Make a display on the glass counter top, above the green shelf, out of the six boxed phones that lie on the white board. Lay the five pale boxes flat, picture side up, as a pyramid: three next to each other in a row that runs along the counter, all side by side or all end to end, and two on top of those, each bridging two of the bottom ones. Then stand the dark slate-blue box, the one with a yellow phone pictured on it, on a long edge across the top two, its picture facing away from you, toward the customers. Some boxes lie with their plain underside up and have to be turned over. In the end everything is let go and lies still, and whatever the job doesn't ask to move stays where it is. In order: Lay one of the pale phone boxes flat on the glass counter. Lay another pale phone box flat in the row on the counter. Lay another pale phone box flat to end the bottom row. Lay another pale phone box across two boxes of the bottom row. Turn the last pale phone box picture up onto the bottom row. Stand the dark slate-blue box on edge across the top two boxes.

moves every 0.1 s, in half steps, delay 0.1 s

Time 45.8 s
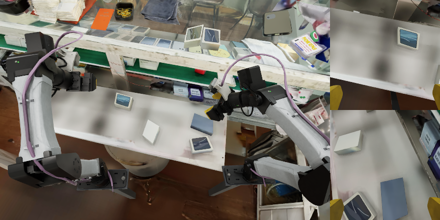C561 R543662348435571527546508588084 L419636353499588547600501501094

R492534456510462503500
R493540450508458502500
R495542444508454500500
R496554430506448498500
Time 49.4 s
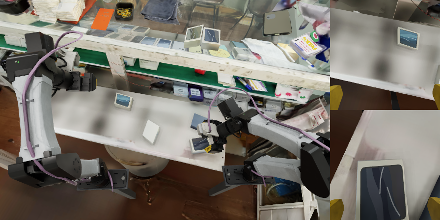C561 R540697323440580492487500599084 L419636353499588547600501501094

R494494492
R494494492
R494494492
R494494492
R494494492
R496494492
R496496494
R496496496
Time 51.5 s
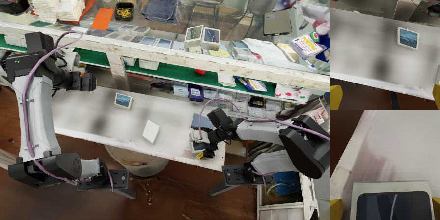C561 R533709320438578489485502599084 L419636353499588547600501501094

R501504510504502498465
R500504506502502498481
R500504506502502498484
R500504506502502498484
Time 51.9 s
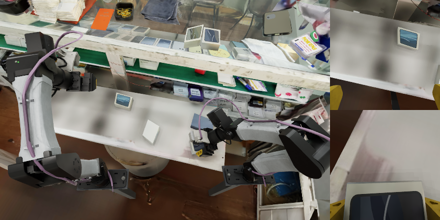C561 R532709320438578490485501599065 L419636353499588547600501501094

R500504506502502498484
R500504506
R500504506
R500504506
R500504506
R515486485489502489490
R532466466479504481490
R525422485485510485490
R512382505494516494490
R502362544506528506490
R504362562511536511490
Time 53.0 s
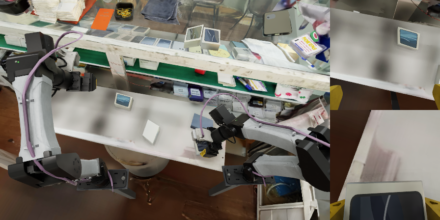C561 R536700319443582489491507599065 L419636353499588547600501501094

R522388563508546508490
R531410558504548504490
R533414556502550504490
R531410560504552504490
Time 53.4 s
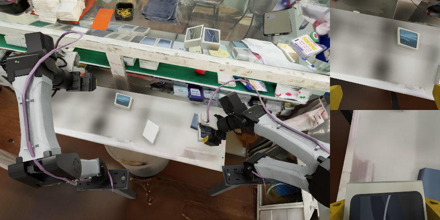C561 R540685329442581506517504599065 L419636353499588547600501501094

R531398560508554506490
R531390558512554505490
R537382552512554505490
R539376548514554503490
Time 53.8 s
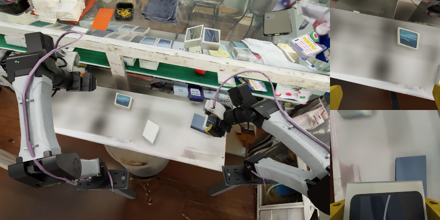C561 R545675336447582520539503592065 L419636353499588547600501501094

R542368542514556501490
R544362536514556501490
R548352531516556501490
R548348527516556501490
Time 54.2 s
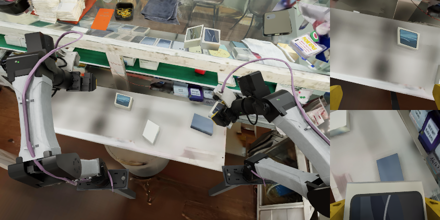C561 R551656341457582537564499577065 L419636353499588547600501501094

R544344530518554503490
R540344534520550505490
R539356548522550507490
R537368558522550507490
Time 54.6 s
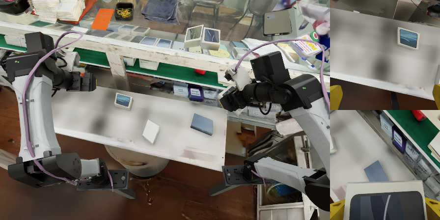C561 R556635347468580551581495558065 L419636353499588547600501501094

R542388576522552507490
R545402588522554507490
R549416595523552509490
R549424595523550509490
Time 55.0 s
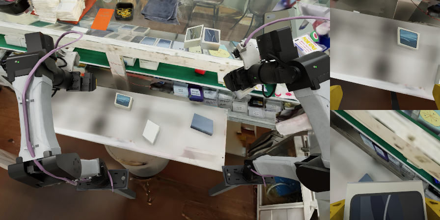C561 R560624358480579559592495538065 L419636353499588547600501501094

R543430582525542509490
R541436582524540507490
R539438586526538507490
R539438588526538507490
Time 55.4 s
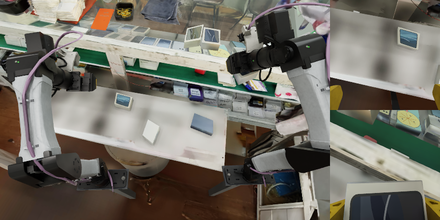C561 R564623369490578561597495522065 L419636353499588547600501501094

R541442594526538507490
R542444598526538505490
R541444594528536504490
R541448594526536505490
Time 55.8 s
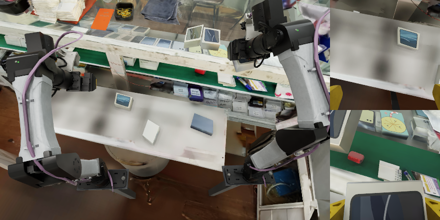C561 R569623384501579562600496504065 L419636353499588547600501501094

R541452590526534503490
R537448580526530503490
R536450566524526501490
R533450554524522501490
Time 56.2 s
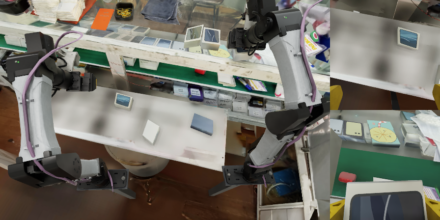C561 R571625395507578562600497492065 L419636353499588547600501501094

R531448546524520501490
R530448538522518499490
R528448530522516499490
R526448527522514499490
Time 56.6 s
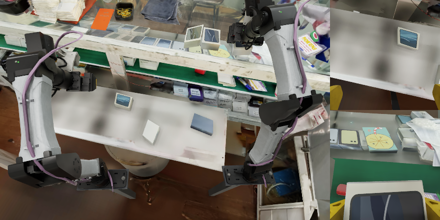C561 R573625402511577562599498485065 L419636353499588547600501501094

R525448521522512499490
R525446525524510499490
R526446527524510499490
R524444529524510499490
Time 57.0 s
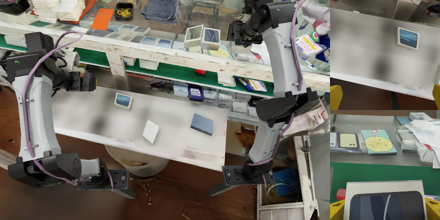C561 R573625404512577562599498483065 L419636353499588547600501501094

R522444527526510499490
R521446519524510499490
R523448513522508497490
R523448511522508497490
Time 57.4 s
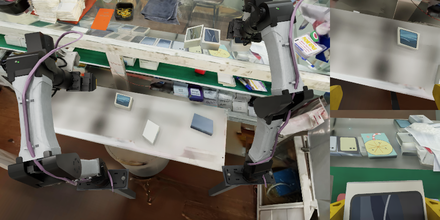C561 R573625406512577563598499482065 L419636353499588547600501501094

R523448511522508497490
R521448511522508497490
R521448511522508497490
R521448511522508499490
R521448511522506499490
R521448511522506499490
R521448511522506499490
R519448511522506499490
R519448511522506497490
R517448511522506497490
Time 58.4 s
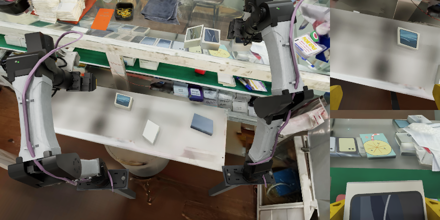C561 R574625406513576563598499481065 L419636353499588547600501501094

R515450511522506499490
R513450511522504499490
R513450511522504499490
R513450511520504499490
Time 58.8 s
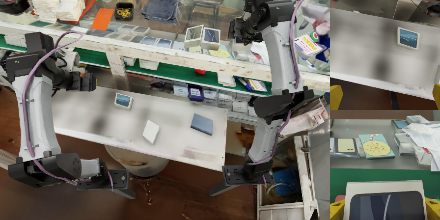C561 R574624406514576563598498481065 L419636353499588547600501501094

R513450509520504499490
R513450509520504499490
R512460507518504499490
R512462507516504499490
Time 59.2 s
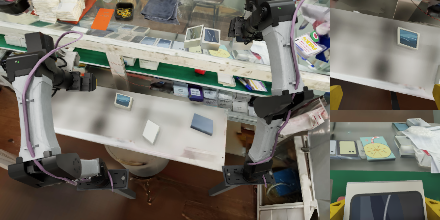C561 R574623407513575565598499481065 L419636353499588547600501501094

R512462507516504497490
R512458507518504499490
R512458507518504499490
R512458507518504499490
R513472515516504497490
R511486521512504497490
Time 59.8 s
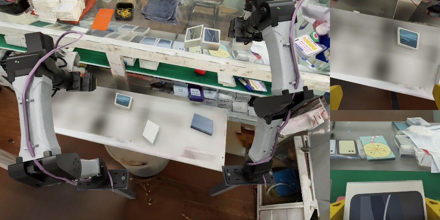C561 R574624407514575564598499481065 L419636353499588547600501501094

R509500524508504498490
R509508522504502500490
R507520516500502500490
R505530510496502502490
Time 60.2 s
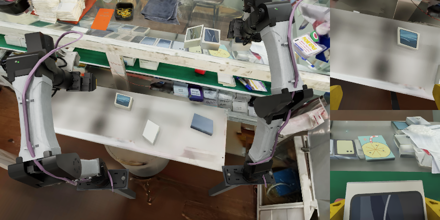C561 R575627408515577562598498480065 L419636353499588547600501501094

R502530506494502502490
R500520500496500506490
R500514500
R500514498
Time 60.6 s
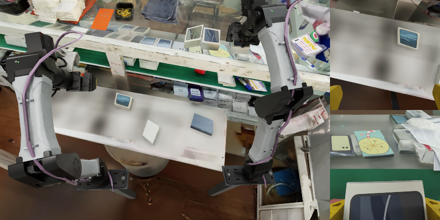C561 R575631409515578561598498479065 L419636353499588547600501501094

R500514498496500502514
R500514498496500502513
R500512498496500502511
R500508494
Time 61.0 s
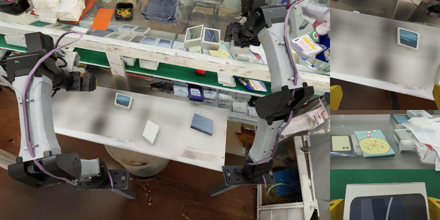C561 R575632410514578561598498479077 L419636353499588547600501501094

R502506492
R502508492
R502508492494498500500
R502508492494498500500
R501502484497498516500
R501494478502498534500
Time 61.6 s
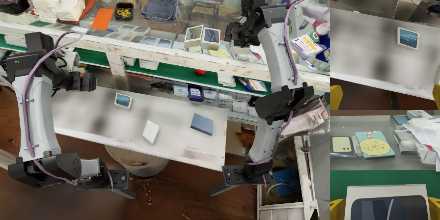C561 R575632410514578561598500479077 L419636353499588547600501501094

R500486472505498548508
R494474470511498555508
R487464475513496559513
R483468477513496559509
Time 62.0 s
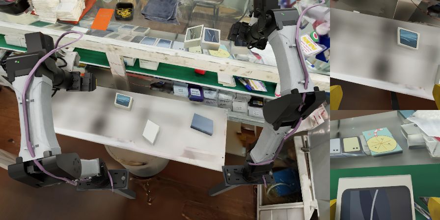C561 R578630406497577563595522477089 L419636353499588547600501501094

R463478490508494544505
R440492499504492530500
R424498508501492516500
R418506511499492510500
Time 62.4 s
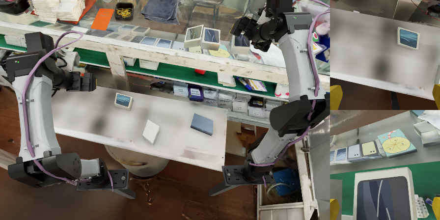C561 R574626405486572568590538478093 L419636353499588547600501501094

R425508512496496506500
R427510518496496506500
R431512516496496506500
R439514511494496504500
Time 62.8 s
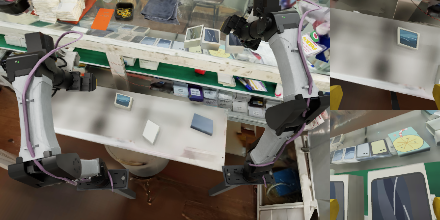C561 R565626407485571569589539479094 L419636353499588547600501501094

R456514506494496504500
R468514504494496504500
R479490483496496502500
R484464465500494500500
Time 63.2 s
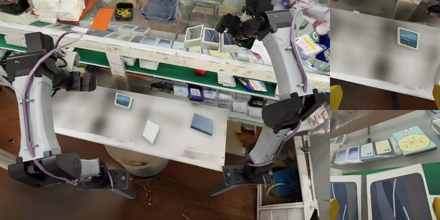C561 R562625408485571569589540478094 L419636353499588547600501501094

R465456446504488500500
R446460431508484498500
R438468425508482498500
R434482426508480498500
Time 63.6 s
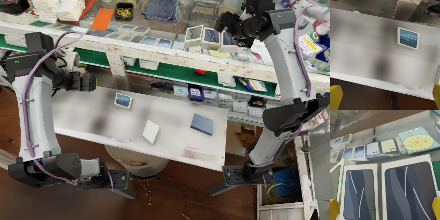C561 R555619400480568571590541486094 L419636353499588547600501501094

R438498439508482496500
R437516443506484492500
R429520448508482492500
R429512450510482493500
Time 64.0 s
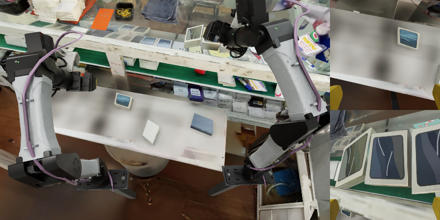C561 R546619391475566571592540496094 L419636353499588547600501501094

R431506452514482495500
R429502454516480495500
R427506456516478495500
R426508458516476495500
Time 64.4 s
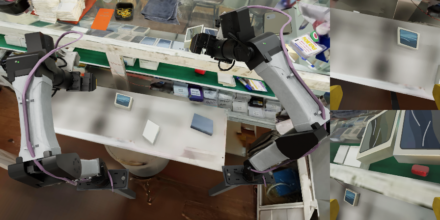C561 R533621382468563571592538508094 L419636353499588547600501501094

R448508475514484495500
R447512477514482495500
R441514475516478497500
R426522466518472495500
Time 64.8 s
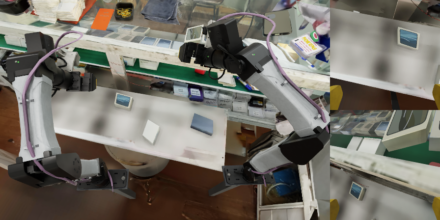C561 R523623377461559571591536520094 L419636353499588547600501501094

R440514473514478495500
R441516479516476497500
R439522483518476497500
R427540480518470495500
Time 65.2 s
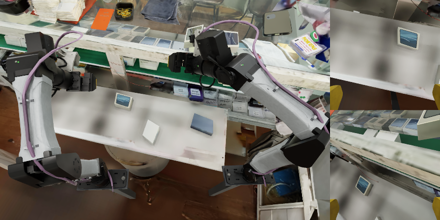C561 R513626373453555569588534532094 L419636353499588547600501501094

R441530481514476495500
R441530489516474497500
R438542494516472497500
R425564490514466495500
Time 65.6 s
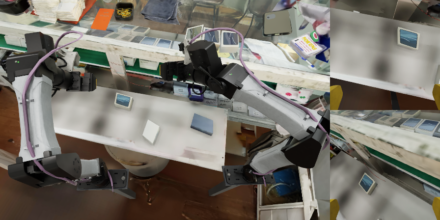C561 R505632371446550568584530545094 L419636353499588547600501501094

R419574491514462491500
R416578495514462491500
R418576495516462493500
R420576495516462493500
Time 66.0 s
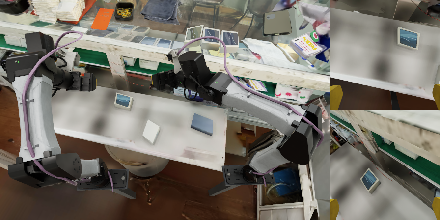C561 R496641371439549563579525556094 L419636353499588547600501501094

R421574492516460493500
R422574494516460493500
R441554491512468495500
R441558489512468493500
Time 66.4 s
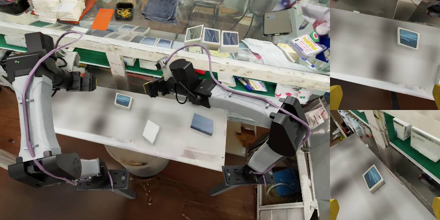C561 R486652372432547556570520568094 L419636353499588547600501501094

R439564489512466493500
R429578492512464491500
R445570489508470492500
R445566489508468492500
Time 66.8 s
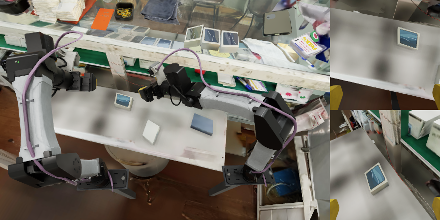C561 R479661373427547550562514577094 L419636353499588547600501501094

R440556493512466495500
R430564498514462495500
R444552495510470495500
R446552497510470495500
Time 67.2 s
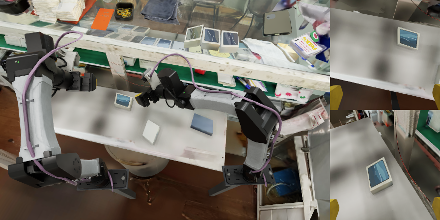C561 R471673374423548542552509585094 L419636353499588547600501501094

R442546501512470497500
R428554508512468497500
R430574508510470495500
R436580506506474494500
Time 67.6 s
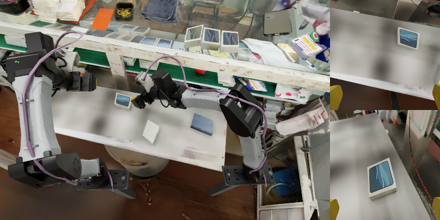C561 R464679376420547537544505590094 L419636353499588547600501501094

R444572503506476496500
R460546496504482498500
R465536492504484500500
R467532492502486500500
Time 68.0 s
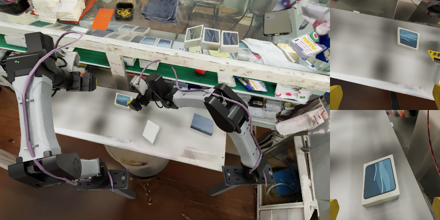C561 R458689379419549533538502592094 L419636353499588547600501501094

R463534492502486500500
R467542490500488498500
R473542485500488496500
R477538485500488496500
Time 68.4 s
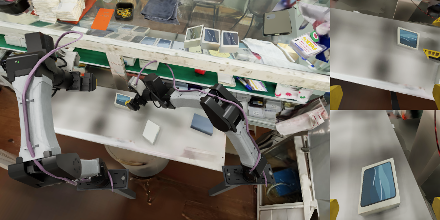C561 R455691380418547532537501593094 L419636353499588547600501501094

R477534485500488496500
R477534487498490498500
R477538485498490498500
R479540483498490496500
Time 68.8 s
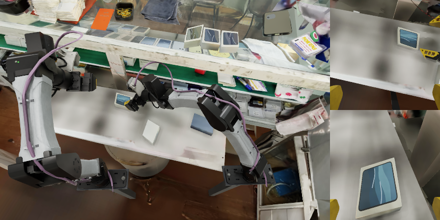C561 R453693381418547532536500593094 L419636353499588547600501501094

R483534483498490496500
R485528483498490496500
R487522485498490498500
R489524485498490498500
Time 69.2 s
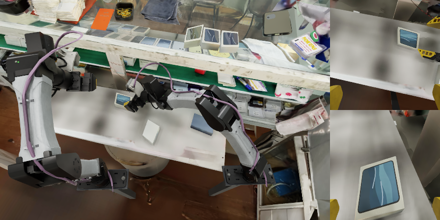C561 R452695381418548532536500593094 L419636353499588547600501501094

R489526483498490496500
R491526482498492496500
R491526484498492496500
R491526484498492496500
R491526484498492496500
R491526484498492496500
R491526484498492496500
R491524484498492496500
R493516486498494498500
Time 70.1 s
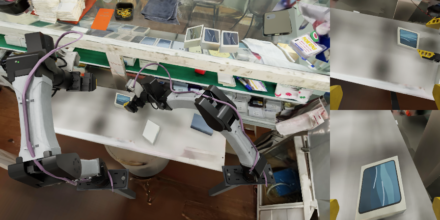C561 R451697380418548530534500594094 L419636353499588547600501501094

R496506492
R498500496
hold
hold
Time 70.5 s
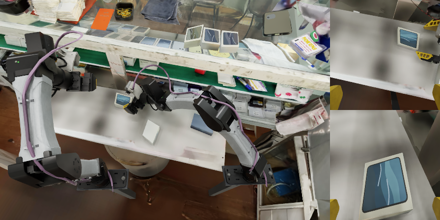C561 R451698379418549529533501594094 L419636353499588547600501501094

R484516505
R469530514
R461550514
R462566508
R474562503496498494500
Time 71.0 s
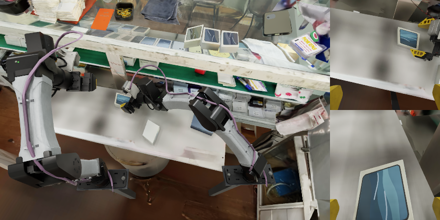C561 R446701381417547529532500595094 L419636353499588547600501501094

R478548503
R490524505
R496510502
R502506500
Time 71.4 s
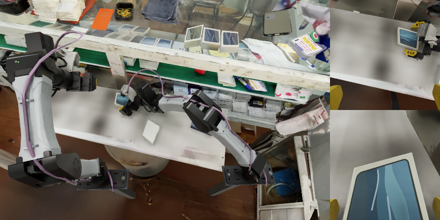C561 R442708382417548527531500595094 L419636353499588547600501501094

R504508500
R504510498498500496460
R504510498498500496460
R504508498498500496474
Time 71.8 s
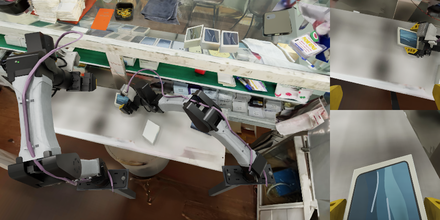C561 R442708382417548527531500595071 L419636353499588547600501501094

R504508500498502496484
R504510500498502496484
R504508500498502496484
R504510498
R504508498
R504508500
R504508500
R506486500496502494490
R510464499494504492490
R512434499496508494490
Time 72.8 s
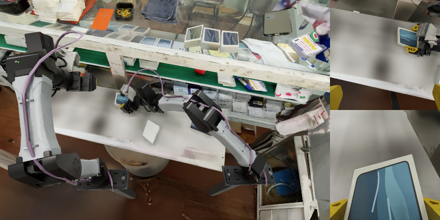C561 R442708382417548527531500595067 L419636353499588547600501501094

R514408499498514496490
R516380499502518500490
R512378503504516506490
R516358493509522512490
